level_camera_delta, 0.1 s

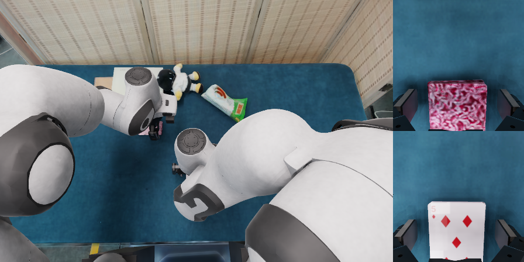R -12 860 197, 0 100 1, 100 0 5, 78. L -152 860 373, 0 100 -1, -1 -1 -100, 78. Camera 875, 0 92 38, 100 0 0

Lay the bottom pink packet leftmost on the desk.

R503476500500500500501 L499497498500500500501
